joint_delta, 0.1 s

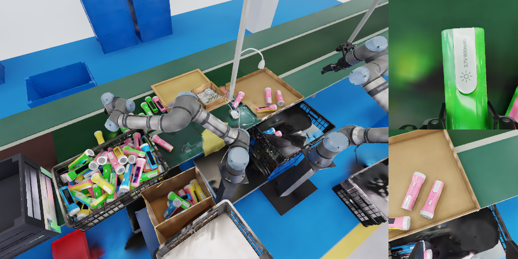R joints -72 -54 -111 -78 81 15, 378 -367 415, 47 -1 -88, 1 -100 2, 87. L joints -24 -144 -49 -77 90 31, 460 1007 50, 0 0 -100, 57 -82 0, 42. Camera -461 643 1186, 58 -11 -81, -18 -98 0

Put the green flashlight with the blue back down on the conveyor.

R500500500500500500501 L500490488521500500460
